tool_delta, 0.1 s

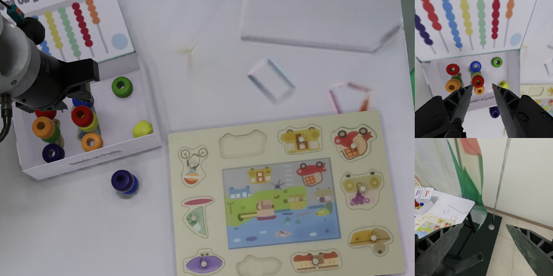R 409 531 185, -29 58 76, 94 0 35, 78. L -273 777 274, 14 99 4, 98 -14 14, 36. Camera 858, -12 95 28, 99 12 0

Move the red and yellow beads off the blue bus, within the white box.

L502493500500500497501
